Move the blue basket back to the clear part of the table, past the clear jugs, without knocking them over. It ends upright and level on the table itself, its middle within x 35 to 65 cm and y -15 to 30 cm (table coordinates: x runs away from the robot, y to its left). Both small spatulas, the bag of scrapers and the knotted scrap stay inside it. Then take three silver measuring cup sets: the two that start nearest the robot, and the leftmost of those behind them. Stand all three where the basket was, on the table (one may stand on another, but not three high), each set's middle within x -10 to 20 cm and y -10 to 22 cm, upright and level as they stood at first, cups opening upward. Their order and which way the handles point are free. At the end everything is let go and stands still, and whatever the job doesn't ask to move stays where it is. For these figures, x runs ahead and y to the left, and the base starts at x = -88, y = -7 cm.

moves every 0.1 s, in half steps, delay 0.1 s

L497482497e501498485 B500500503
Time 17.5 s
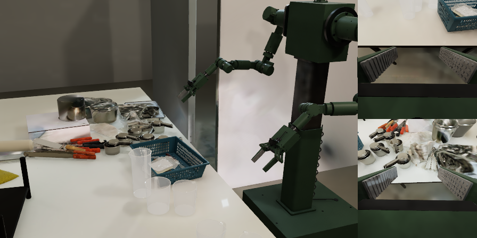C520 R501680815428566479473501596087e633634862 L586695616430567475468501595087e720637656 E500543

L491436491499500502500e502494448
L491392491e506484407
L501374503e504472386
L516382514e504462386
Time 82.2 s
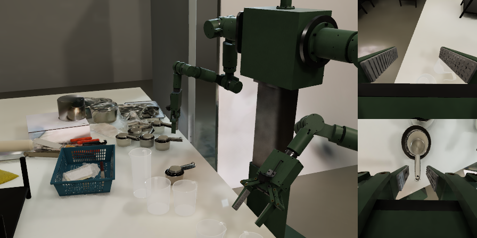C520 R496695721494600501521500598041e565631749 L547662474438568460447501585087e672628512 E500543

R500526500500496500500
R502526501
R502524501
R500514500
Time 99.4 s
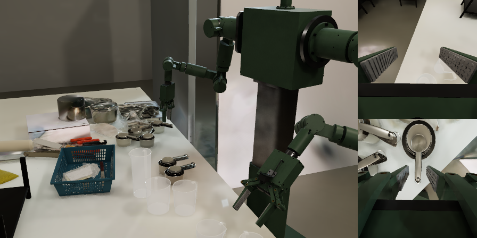C520 R483699775496600503554500584041e558630758 L548662474438568460446501584087e672628512 E500543

R498514499e504494509
R500512500e509492515
R502516501
R501516498
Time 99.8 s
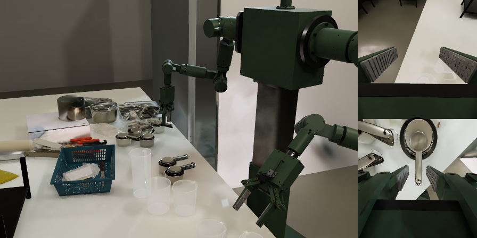C520 R483703775496600503556499583041e558629759 L548662474438568460446501584087e673628512 E500543

R500516500
R500514500
R500512500
R500510500e507494511
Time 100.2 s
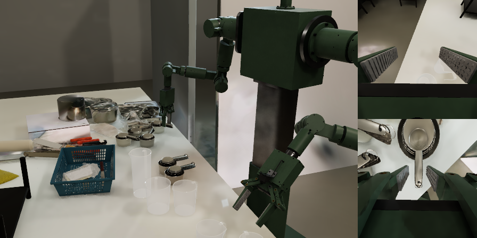C520 R483706775496600503556499583041e559629759 L548662474438568460446501584087e673628512 E500543

R501510498e507494511
R503510502
R502508501
R500506500
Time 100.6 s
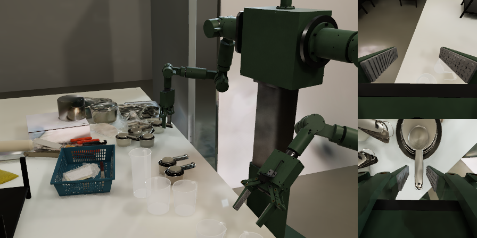C520 R483707775496600503556499583041e559628760 L548662474438568460446501584087e673628512 E500543

R500506500
R500506500
R500506500
R500506500
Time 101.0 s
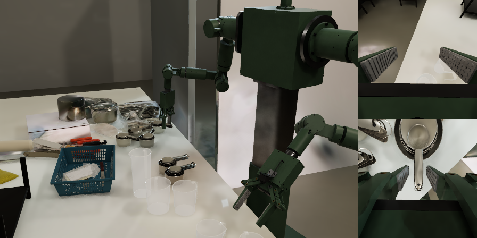C520 R483709775496600503556499583041e560628760 L548662474438568460446501584087e673628512 E500543

R500506500e504494509
R499506497e505494510
R502504501
R500504500
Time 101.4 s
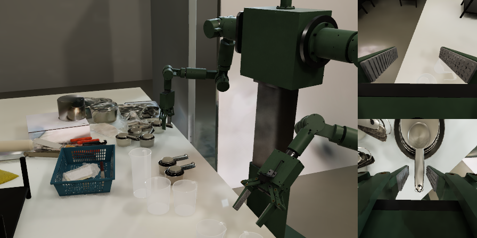C520 R483710775496600503556499583041e560628761 L548662474438568460446501584087e673628512 E500543

R500506500
R500506500
R500504500
R500504500
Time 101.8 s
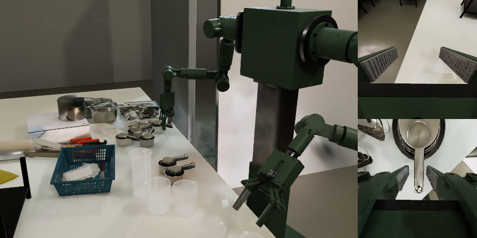C520 R483711775496600503556499583041e560628761 L548662474438568460446501584087e673628512 E500543

R500504500
hold
hold
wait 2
R500500500500500500460
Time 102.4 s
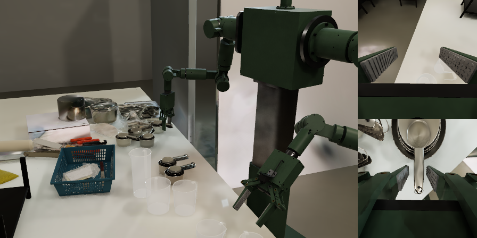C520 R483711775496600503556499583041e560628761 L548662474438568460446501584087e673628512 E500543

R500500500500500500460
R500500500500500500470
R500502500500500500483
R500502500500500500483
